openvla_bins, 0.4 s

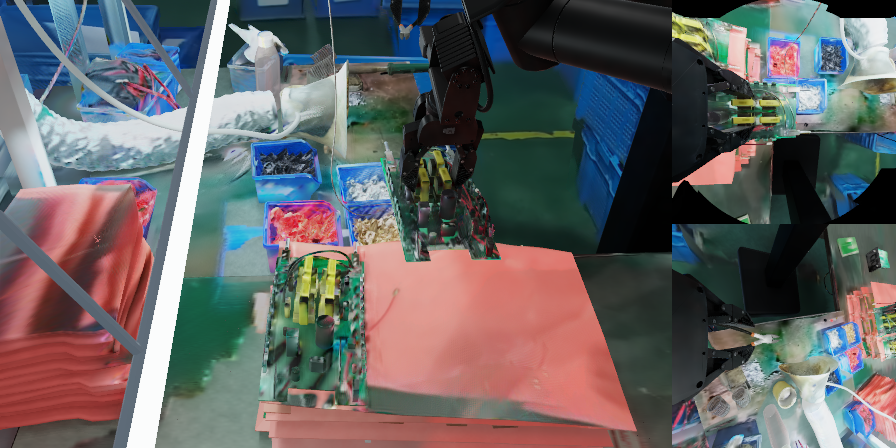R 155 -450 1480, -7 98 18, -99 -9 13, 38. L 144 -63 990, 0 58 82, 100 -6 4, 57. Camera 800, 0 -77 -64

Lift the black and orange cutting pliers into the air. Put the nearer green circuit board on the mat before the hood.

127 128 127 128 126 128 0 127 101 165 128 128 128 38
